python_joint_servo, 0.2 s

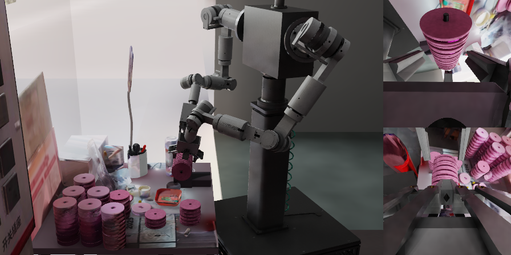R joints 89 -93 -94 -107 28 68 -51, 320 -111 240, 38 54 -75, 91 -38 19, 0. L joints 55 94 -51 -72 -54 63 -115, 350 -33 218, -13 -68 -72, 91 -38 19, 74. Camera 949 1670 1020, -33 -88 -34, -94 35 0
right.servo_j([1.560, -1.619, -1.637, -1.868, 0.482, 1.182, -0.882])
right.gripper.move(0.000)
left.servo_j([0.969, 1.641, -0.889, -1.264, -0.949, 1.106, -2.013])
left.gripper.move(0.074)

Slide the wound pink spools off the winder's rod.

right.servo_j([1.559, -1.616, -1.638, -1.862, 0.488, 1.173, -0.887])
left.servo_j([0.967, 1.636, -0.876, -1.261, -0.951, 1.093, -2.015])
